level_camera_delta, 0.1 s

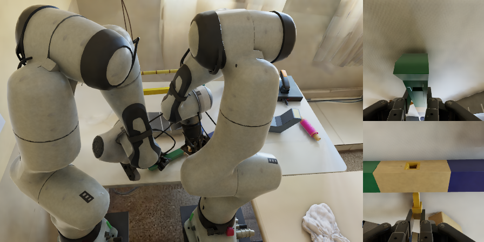R 135 901 607, 27 86 -43, 84 1 55, 14. L -1 898 605, 59 70 40, -55 0 83, 27. Camera 922, 5 74 67, 100 -7 0

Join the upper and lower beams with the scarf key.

R501497498501500500487 L500500500500500500473
